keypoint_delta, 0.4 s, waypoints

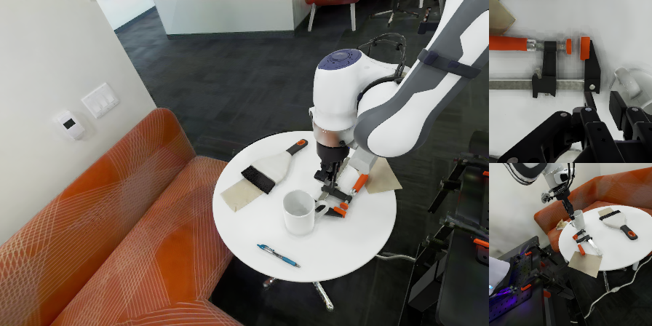R 124 563 422, 1 100 0, -64 1 -77, 22. Camera 718, -15 72 68, 98 20 0

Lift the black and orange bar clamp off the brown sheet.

R551517538496500498497498497
